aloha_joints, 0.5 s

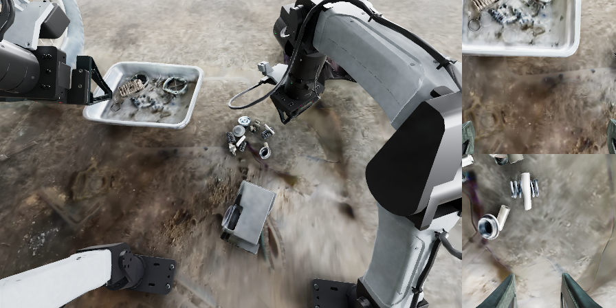R joints 23 124 117 -83 -1 -19, 385 -87 132, 0 1 -100, 67 -74 -1, 33. L joints 12 76 97 -84 6 10, 273 298 310, 46 0 -89, 1 -100 1, 98. Camera 52 -2 562, 44 10 -89, 11 -99 -5
[0.218, 1.333, 1.693, -1.460, 0.099, 0.183, 1.00, 0.397, 2.171, 2.046, -1.447, -0.011, -0.335, 0.34]

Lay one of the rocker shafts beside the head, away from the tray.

[0.218, 1.333, 1.693, -1.460, 0.099, 0.183, 1.00, 0.453, 2.325, 2.174, -1.382, -0.001, -0.294, 0.33]
